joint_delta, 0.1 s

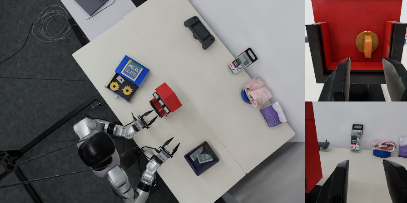R joints 3 -54 9 -33 44 -7 -20, 314 -176 201, 97 20 15, 20 -98 1, 34. L joints -18 5 -47 -2 2 -2 53, 316 5 128, 98 -1 17, -1 -100 0, 33. Camera 229 -99 1504, 9 12 -99, 80 -60 0

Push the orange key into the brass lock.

R500500500500500500500499 L491497504506496502498485
